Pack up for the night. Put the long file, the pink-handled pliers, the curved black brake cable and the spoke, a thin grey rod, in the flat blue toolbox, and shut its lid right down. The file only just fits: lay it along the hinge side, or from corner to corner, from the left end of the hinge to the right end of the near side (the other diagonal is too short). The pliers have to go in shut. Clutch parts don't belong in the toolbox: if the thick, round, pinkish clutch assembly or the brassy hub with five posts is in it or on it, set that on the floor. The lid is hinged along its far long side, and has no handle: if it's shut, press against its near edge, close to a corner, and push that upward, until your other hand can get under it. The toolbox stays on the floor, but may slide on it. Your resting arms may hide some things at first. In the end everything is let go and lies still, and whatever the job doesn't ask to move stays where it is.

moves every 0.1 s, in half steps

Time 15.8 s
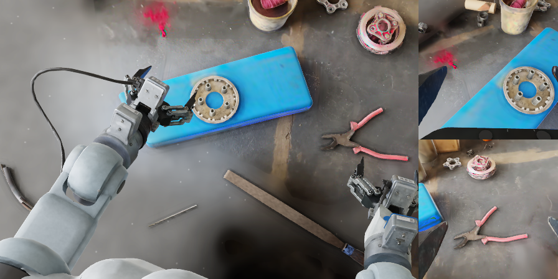C580 R583803291521557579597498475102e555745144 L483804334538557573588501453102e406748204

L514520498490494502487
L526540495479490507487
L543550494466484511490e492530604
L544554495455476516500e424510716
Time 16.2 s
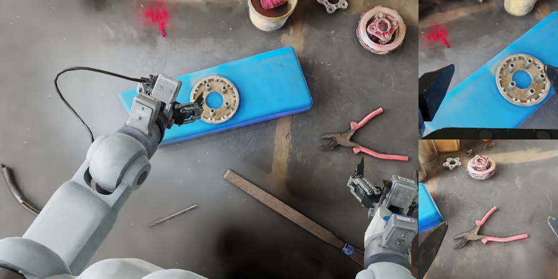C580 R583803291521557579597498475102e555745144 L487812334528571565593497463089e409752215

L549558491448478521500e445502757
L547574483437476526500e498494767
L542584481431474531500e558502739
L536586484428472535500e607504708
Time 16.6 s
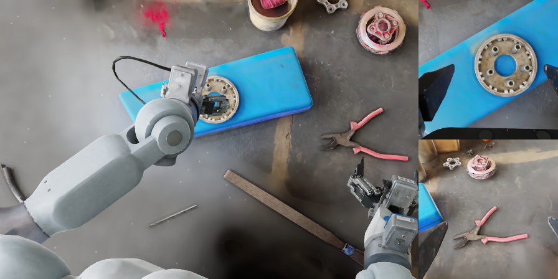C580 R583803291521557579597498475102e555745144 L496823331514590542598495479089e408753248

L533576490445478529500e602500654
L535558500465488520500e582496603
L517530508489496509500
L499514503
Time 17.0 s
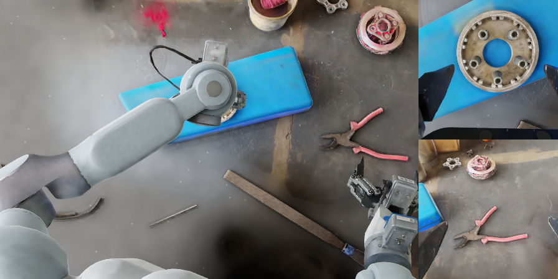C580 R583803291521557579597498475102e555745144 L501832330501597522599502487089e421753266

L497504499
hold
hold
L500522500
L500546500
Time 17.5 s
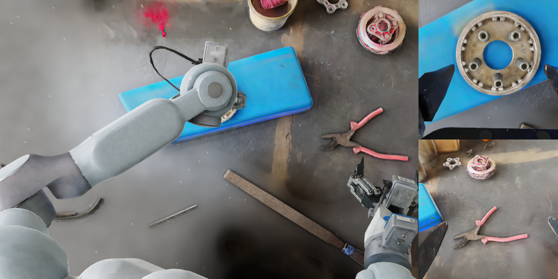C580 R583803291521557579597498475102e555745144 L501835331501597523599502487089e421753267

L498546496e489486525
L496534495e483480536
L495522504
L497520499
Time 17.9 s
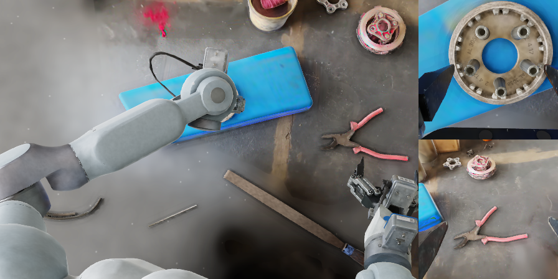C580 R583803291521557579597498475102e555745144 L501841330500597523599503487089e420751271

L499510498500500500490e488482527
L499500498500500500490e483476536
L495494504501502502469
L502494499500502500474
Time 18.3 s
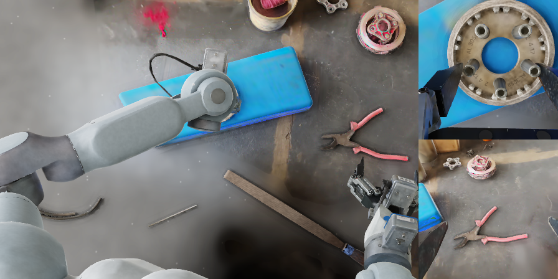C580 R583803291521557579597498475102e555745144 L501842330500597522599503487072e418748275

L502496499500500500482
L500498500500500500486e493488514
L502476499499500498486e487482524
L501456502502502499486
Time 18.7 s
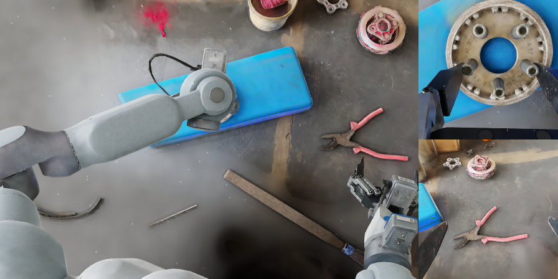C580 R583803291521557579597498475102e555745144 L500839329500598522599503487070e416746278

L504440505
L507436501
L507456506e488476527
L507482506e494480525
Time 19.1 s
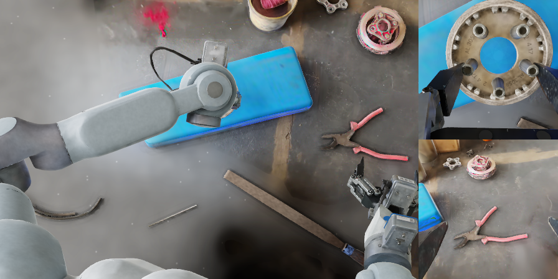C580 R583803291521557579597498475102e555745144 L501830330500597523599503487070e414743281

L501496502
hold
hold
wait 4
L461500507500492500490
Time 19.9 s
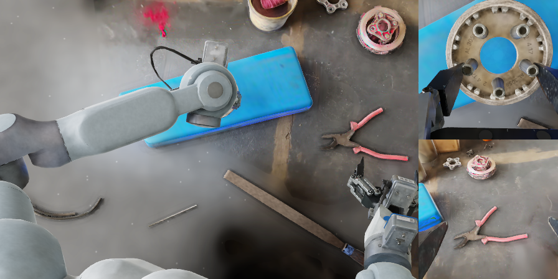C580 R583803291521557579597498475102e555745144 L500830330501597523599502488070e412742281

L423502513500486500490
L379506519498480501490
L368506518498478501490e407452483
Re517494499 L356510521501476502490e408446480
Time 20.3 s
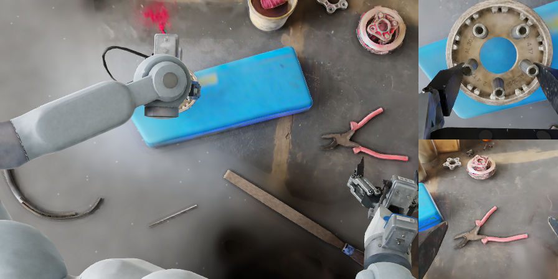C580 R583803291521557579597498475102e555745144 L476831334497597522600502502070e397734278

Re522494499 L358512520500476500490
L356516517500476500490
L353514520501476502490
L352516518499474503490
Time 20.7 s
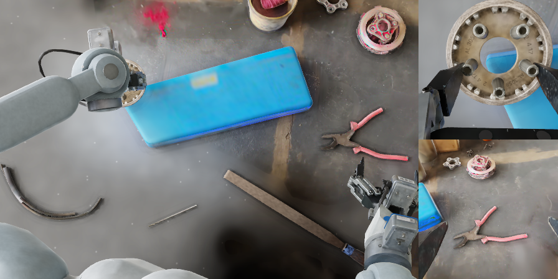C580 R583803291521557579597498476102e558744144 L448834338494597522598502519070e382724273

L350516522499474503490e450458468
Re522494499 L369532520501480502490e466476469
Re526492499 L383550513500486500490
L429560503498492501490
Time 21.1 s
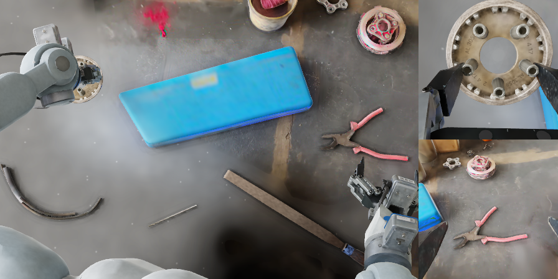C580 R583803291521557579597498475102e560743144 L425840342492597521595501530070e376719269

L461558502
L497560497
L497558497
Re522494499 L491544500
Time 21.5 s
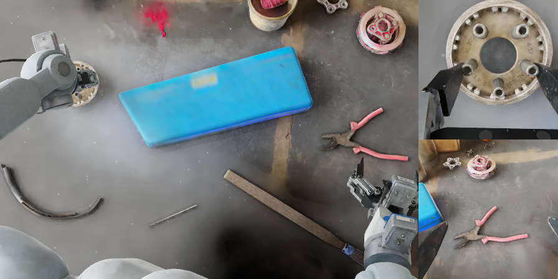C580 R583803291521557579597498475102e561743144 L423851342491597521595502531070e380724269

Re524492500 L493534499
L494518501501500502514
L497508497499500503512
L497502499498500501510
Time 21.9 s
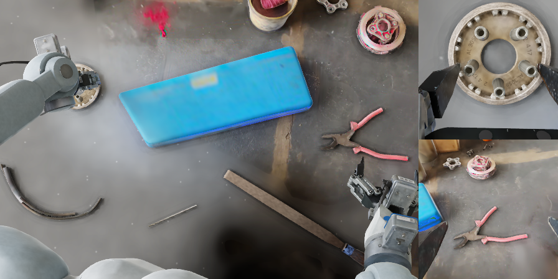C580 R583803291521557579597498476102e563743144 L423854343491597521595502531080e381726269

L498504496
L497504497
L497504497
L498502496
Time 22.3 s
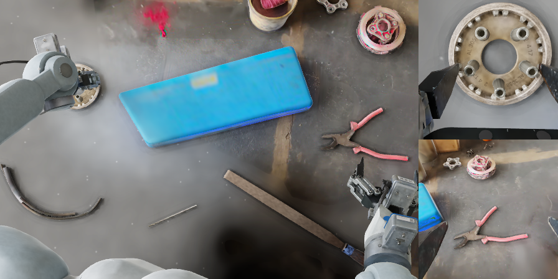C580 R583803291521557579597498476102e563742144 L422854343491597520595503532081e381726269

hold
hold
L503470492
L508438488
R479526516500492500460 L554440469510506502460
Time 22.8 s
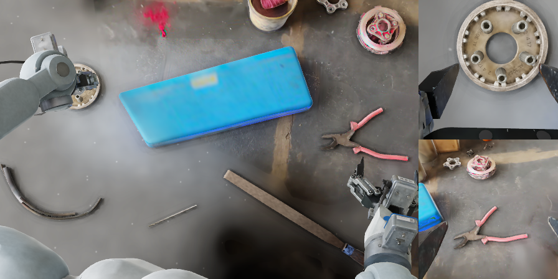C580 R582803292520557580597498476097e564743145 L423847341489597521595504532076e379724267

R457550531500482500460 L603462442517512503460e498518466
R436582542498474501460e531520545 L640478411521520504460e511542456
R427598548500470500460 L637476414528520505460
R421608553500468500460 L634474413532520503460
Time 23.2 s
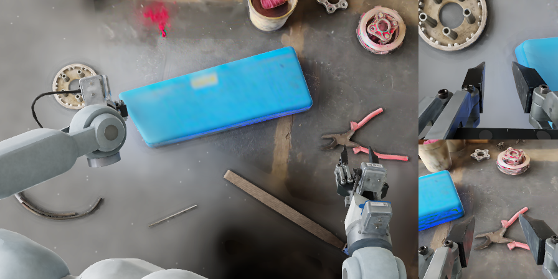C580 R569818301505556583600499495041e568747154 L446842327487590541598504521019e381730260

R422610551498468501460 L634478409533518500473
R424608556499468503467 L630478408533512500491
R430608558498468501481 L627480407533508500500e570580427
R443604563497470499500 L627482412533506500500e586582413
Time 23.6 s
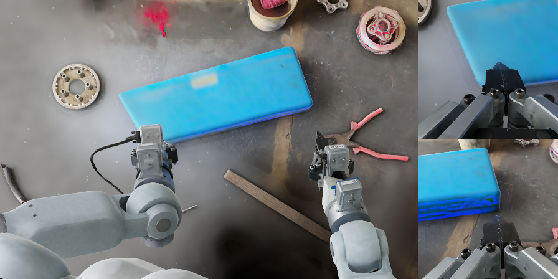C580 R553838314484555582598500519000e570754172 L473835312490575565599501514000e393745249

R454600569498472501500 L620488411531502501500
R477576556498486501500 L591530459532500503500
R493556538 L566570505530500504500e608552447
R493532514 L516572536519498507500e571530468
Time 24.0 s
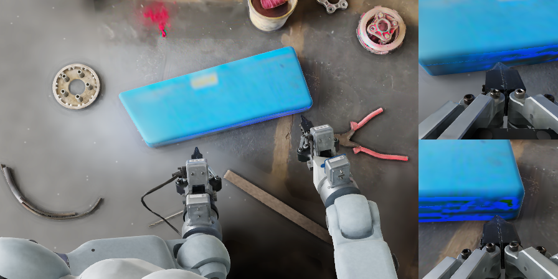C580 R548850324477555580596500528000e568757189 L492841306491559580599498513000e412757237

R495512504 L487562534504496505500
R499504498 L483530530
L494506516
hold
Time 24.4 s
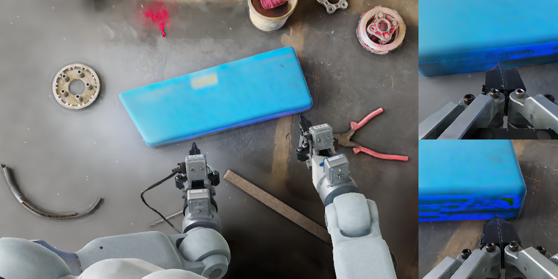C580 R548851324477556580596500528000e568758190 L490846310489558581599499514000e416758236

hold
hold
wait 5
R500500509 L501500502
R498498516 L502500504
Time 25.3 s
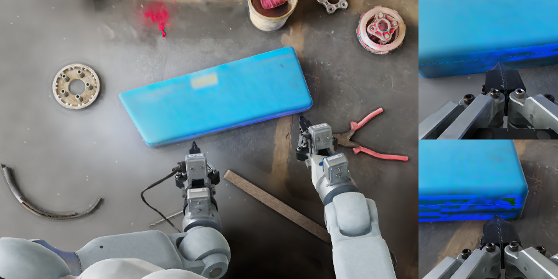C580 R548851325477556580596500528000e567758190 L490846310489557581599499514000e416758237

R497494519
R497496512
R496494511
R494490516
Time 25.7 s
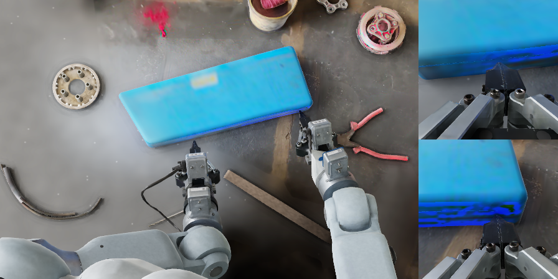C580 R548851327477556579596500528000e567758192 L490846311489557581599499514000e416758237

R493482519e514496511
R493476519e517494508
R492468517
R491458519 Le503500488
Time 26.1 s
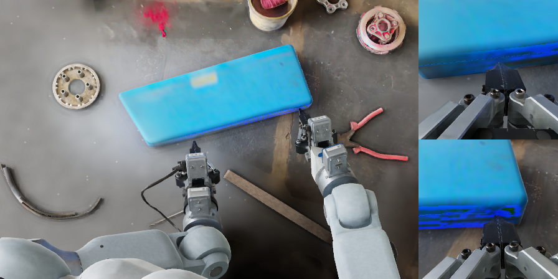C580 R548849328477557579596500528000e569757193 L490846311489557581599499514000e416758237

R492454521 L496502511e500500491
R490454522 L492502517
R492460521 L487500530
R492464521 L487498539
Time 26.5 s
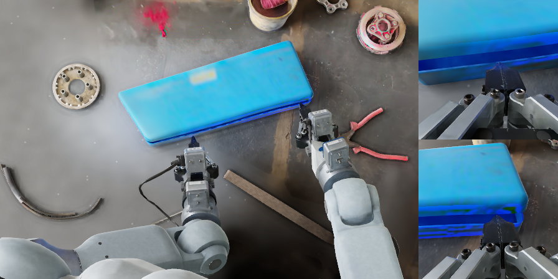C580 R547844330477557579596500528000e570757192 L489847314489558581599499514000e416758237

R493470519 L488496541
R493472519 L490496537
R492474517 L491466533
R494478516e512496508 L490436531
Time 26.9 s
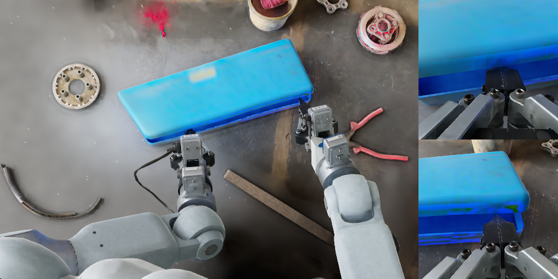C580 R546840332477556580596501528000e571756191 L487843320489558581599500514000e414757240

R505478476502498499540e523490472 L489412544
R516482433499498498540 L490410551e471488498
R510490395494478492540 L488416565e476490500
R494490380493454484520 L484424571
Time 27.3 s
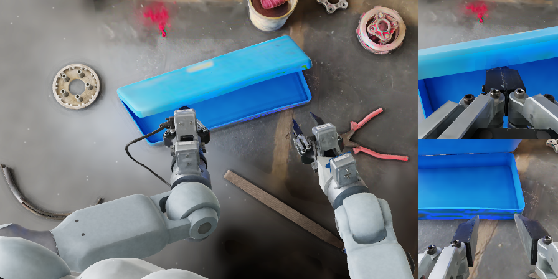C580 R548838318470559575592497539043e580751182 L484828330489558580599500514000e408755242

R494490375485446476508 L478442582
R486490372480446474500 L478452591
R483486374472450473500 L481468579e497496519
R489490373467454471500 L484480567e503500512
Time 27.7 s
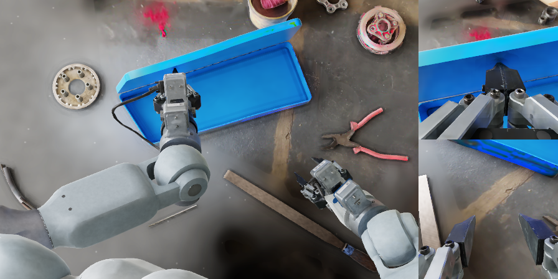C580 R548838290460578549571492570047e596739176 L481821346489558581599499514000e406753247

R484508378463460471500 L484496553
R485530379458466471500 L484500551
R486540410469478481500 L494500501
R493542442484488490500 L504498450
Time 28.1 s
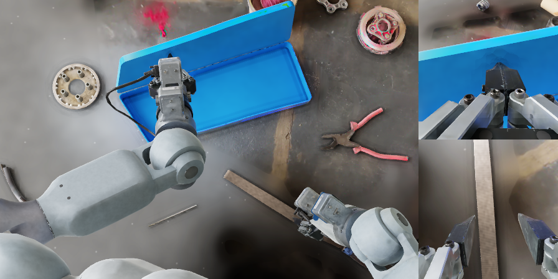C580 R546843270468592521554499584047e602735180 L478820350488557581599499515000e404752248

R498530470491496495500 L472506414
R499512487 L428508409
L398508410e410450431
L405504411e419444431
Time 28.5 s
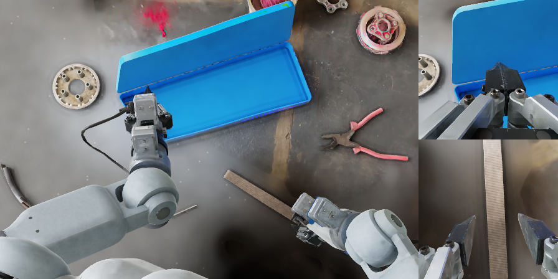C580 R546846267469593518553501585047e602735181 L464822333489557581599499514000e392745238

L404504409
L403504412
L405504411
L405506411
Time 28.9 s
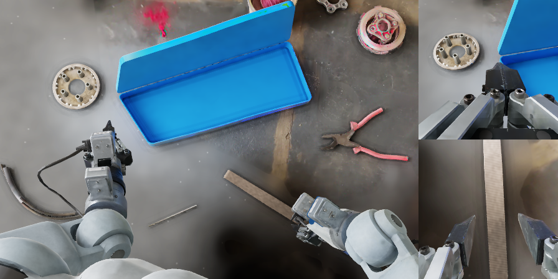C580 R546846267469593518553501585047e602735181 L445823315489557581599499515000e377732229

L424506429
L444504449e470454472
L474498477e487478477
Re495504494 L490498492
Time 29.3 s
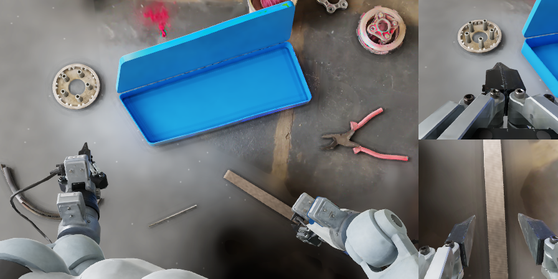C580 R546846267469593518553501585047e602735181 L435824306489558581599499514000e371723225

Re495504494 L501494502
L503496501
R496498502 L503496501
hold
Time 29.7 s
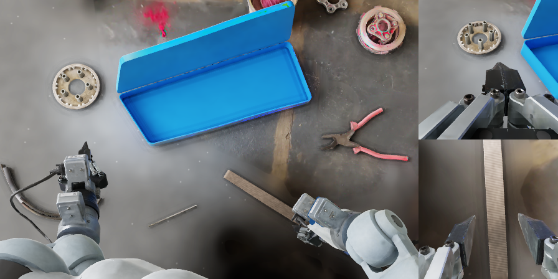C580 R546846267469593518553501585047e601736180 L435824306489557581599499514000e371723225

hold
hold
hold
hold
R500524500
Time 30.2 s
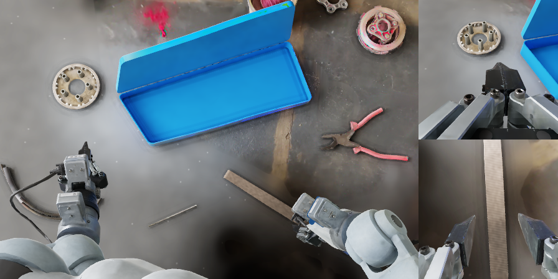C580 R546846267469593518553501585047e601736180 L435824306489557581599499514000e371723225

R501546502
R503548497
R506536493
R505526496
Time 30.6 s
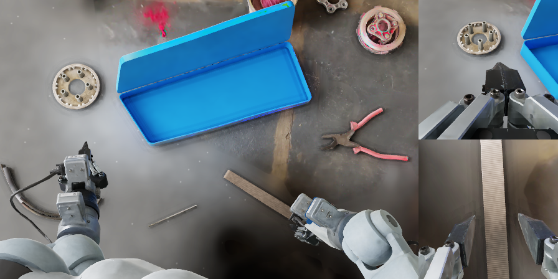C580 R546854268469593518553501585047e598739182 L435824306489557581599499514000e371723225

R501522497
R501514497500500500462
R501506497500500500462
R501502497500500500473
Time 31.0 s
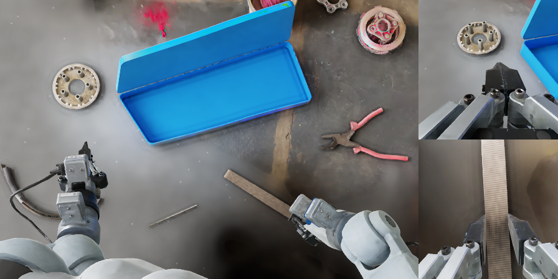C580 R546856268469593518553501585024e598740182 L435824306489557581599499514000e371723225

R502502499500500500487
R502502499500500500486
R502502499500500500486
R502482499
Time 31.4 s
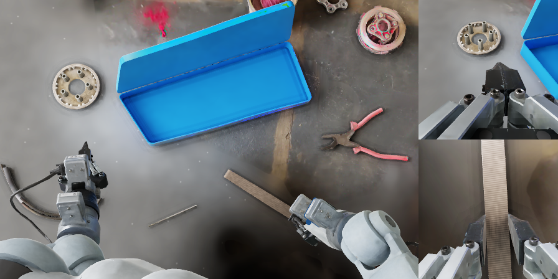C580 R546855267469593518553501585024e598739182 L435824306489557581599499514000e371723225

R502460499
R501442502
R499436507
R498458505
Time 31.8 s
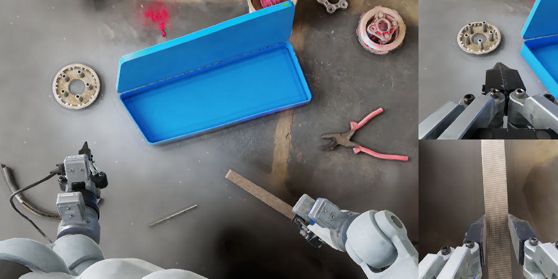C580 R546846267469593518553502585024e601736180 L435824306489557581599499514000e371723225

R499482507
R502496504
R503496503
R503496503
R502498504
R502498504
hold
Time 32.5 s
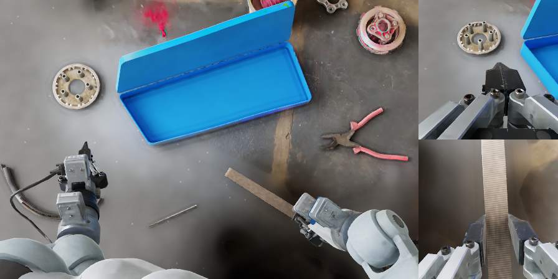C580 R546845267469593518553501585024e601736181 L435824306489557581599499514000e371723225

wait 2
R479484531505490498490
R459468560512482497490
R428458598518474496490
R418464610518470496490
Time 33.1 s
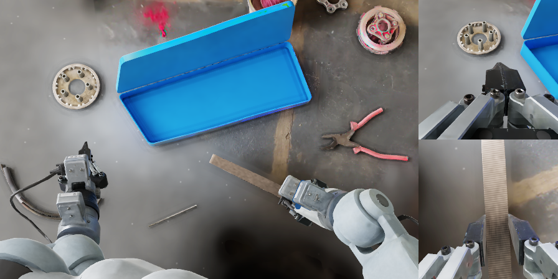C580 R537839281469592522541492591024e599738190 L435824306489557581599499514000e371723225

R411478619518468496490
R419492618519468494490
R419500618519468494490e445528602
R419502618519470494490e437522599
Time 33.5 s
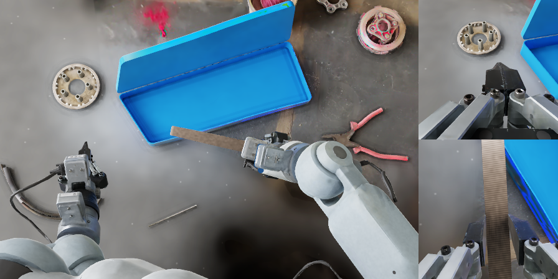C580 R520836306466590528519477596024e590744212 L435824306489557581599499514000e371723225

R419504618517470494490
R423504616517470494490
R429514615517474494490
R433524609515478493490
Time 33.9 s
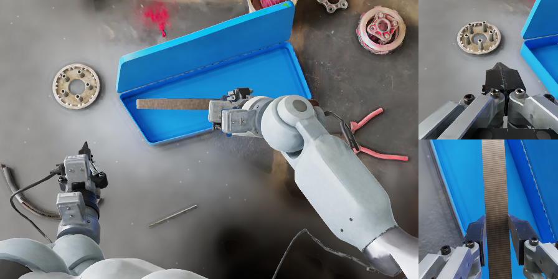C580 R503836330462587532498465594024e577745231 L435824306489557581599499514000e371723225

R463548563506488495490
R490564526
R511576500
R505566496
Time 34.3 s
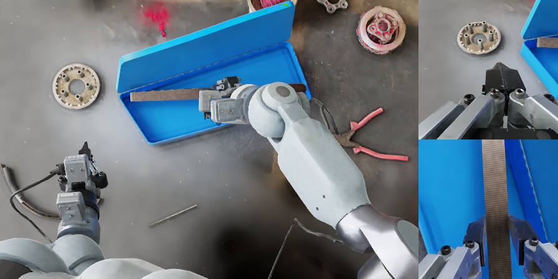C580 R500847337462587533495463593024e567745239 L435824306489557581599499514000e371723225

R498548496
R500538496
R498522496499500498514e493496510
R497508497500500500512e500494509
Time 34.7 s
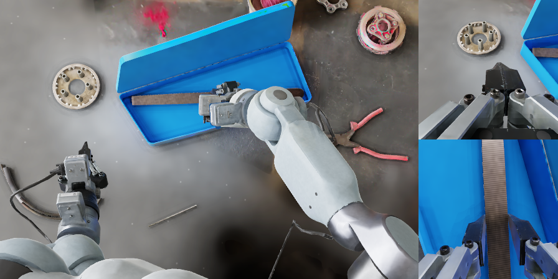C580 R499853336462587532495463593029e564745240 L435824306489557581599499514000e371723225

R498500501500500500509
R501504497
R502506495
R502506495
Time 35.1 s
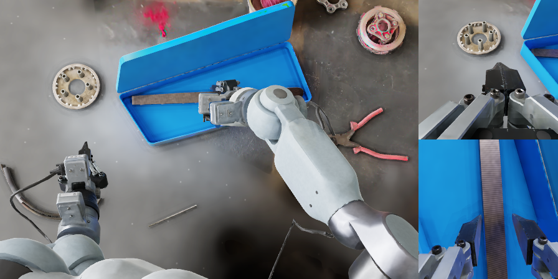C580 R499852337462587533495463593034e564745241 L435824306489557581599499514000e371723225

R500504496
R501504497
hold
R507472492499500498540
R511442486500500500540
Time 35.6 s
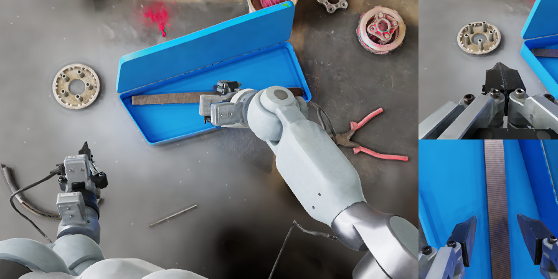C580 R501850335463588531495465593055e567744240 L435824306489557581599499514000e371723225

R534414487499498498540
R551400490493496494537
R587426489492496493526
R610460486491496491514
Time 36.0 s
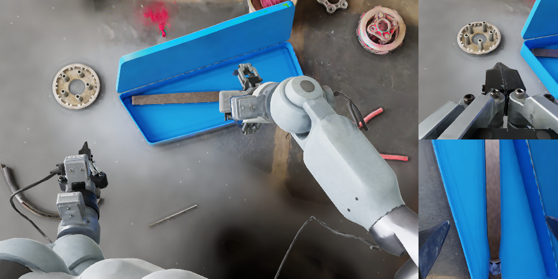C580 R515836331467591525491470595099e581738237 L435824306489557581599499514000e371723225

R634492470486498489500
R629494475487496491500
R629496475489496490500
R634498472488498488500
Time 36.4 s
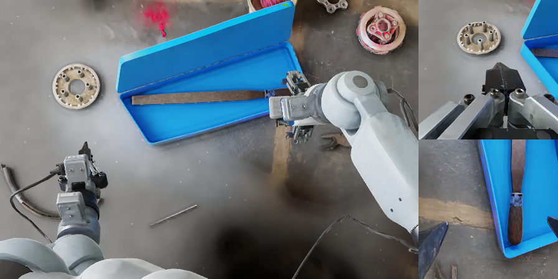C580 R541836324473595515487481597101e592732234 L435824306489557581599499514000e371723225

R634498470486498489500
R634498472486498489500
R633510473488498488500
R632524471488498488500
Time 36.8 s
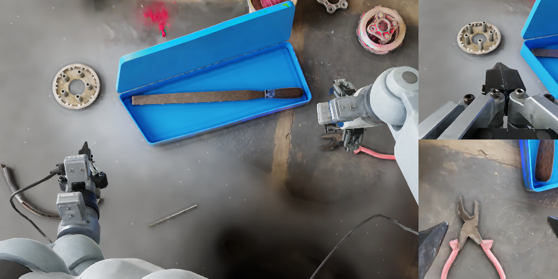C580 R567837318481598505483491598101e598727233 L435824306489557581599499514000e371723225

R618556471485498487500
R609580475485500487500
R573576482490500492500
R558562487493502494500
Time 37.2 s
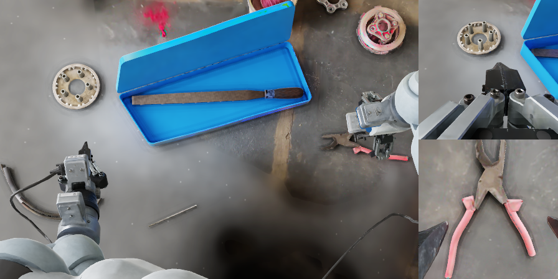C580 R585850314487599497481500598101e594727238 L435824306489557581599499514000e371723225

R532534492
R513514494
hold
hold
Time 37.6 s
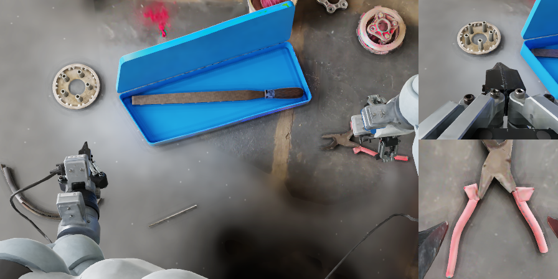C580 R588853313488599496482502598101e592728240 L435824306489557581599499514000e371723225

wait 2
R498506501
R498512501
R499510498
R501510497
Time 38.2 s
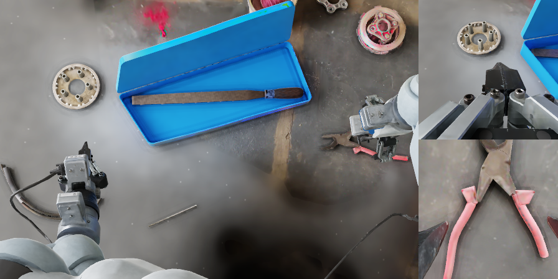C580 R587855313488599496482501598101e590729241 L435824306489557581599499514000e371723225

R501512497
R499512498
R499512498
R500512500
